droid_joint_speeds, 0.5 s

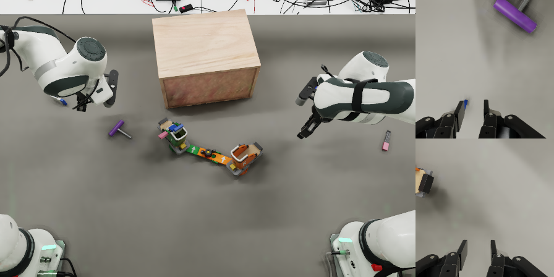R joints 13 -5 5 -153 26 143 -54, 362 -362 96, -13 23 -96, 76 -60 -24, 36. L joints 8 12 -31 -132 42 130 36, 487 406 112, 11 41 -90, -99 4 -11, 30. Camera -60 -3 1028, 40 -3 -92, -3 -100 2

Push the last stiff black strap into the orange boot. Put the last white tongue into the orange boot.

[-0.17, -0.11, -0.07, -0.12, -0.17, 0.01, 0.37, 0.60, -0.07, 0.14, 0.12, 0.05, 0.47, -0.14, -0.01, 0.66]
